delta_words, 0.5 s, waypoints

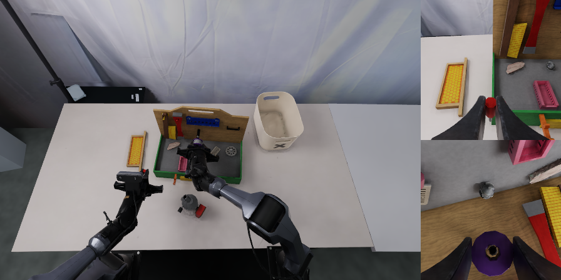R -38 848 432, -9 56 82, -96 -27 8, 41. L -226 808 299, 6 46 89, 100 2 -7, 10. Camera 988, 2 88 48, 100 -2 0

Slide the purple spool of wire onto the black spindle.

R right 1 away 12 tipaway 0 close 41 L right 0 close 10
